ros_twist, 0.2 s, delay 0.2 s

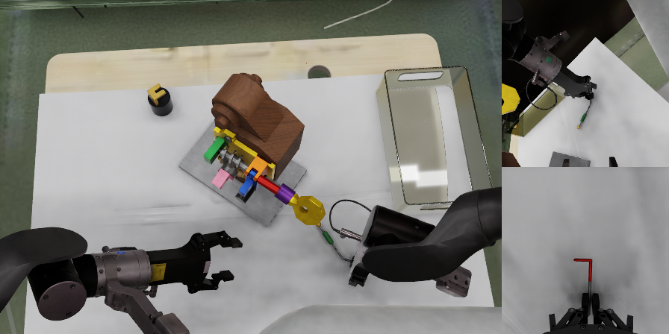R 253 -125 14, 1 1 -100, -92 38 0, 5. L 246 97 129, 16 -84 -52, -74 25 -62, 52. Camera 112 64 964, 32 -1 -95, -3 -100 0

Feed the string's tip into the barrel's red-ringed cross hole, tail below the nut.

right_twist: {linear: {x: 0.002, y: -0.002, z: -0.011}, angular: {x: 0.00, y: 0.00, z: 0.00}}
right_gripper: {position: 0.000}
left_twist: {linear: {x: 0.000, y: 0.000, z: 0.000}, angular: {x: 0.00, y: 0.00, z: 0.00}}
left_gripper: {position: 0.053}
